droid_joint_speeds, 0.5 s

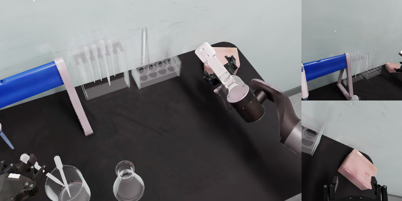R joints 47 36 -56 -67 39 34 -25, 684 -322 105, 85 -22 -47, 9 -83 55, 70. L joints 2 93 24 -125 -85 -13 7, 462 230 274, 86 -46 -21, -45 -89 10, 7. Camera 183 73 796, 53 -18 -83, -32 -95 0

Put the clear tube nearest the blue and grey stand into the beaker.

[0.00, 0.00, 0.00, 0.00, 0.00, 0.00, 0.00, 0.00, 0.08, -0.28, 0.09, 0.20, 0.20, -0.05, -0.11, 1.00]
